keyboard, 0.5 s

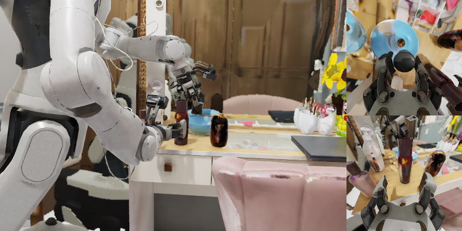R 3 259 1098, 41 -5 91, 91 0 -41, 90. L 98 231 1294, 40 91 6, 16 0 -99, 51. Camera 345, 0 20 98, 100 -1 0

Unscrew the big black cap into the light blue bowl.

L> f38 w22 q1 x40
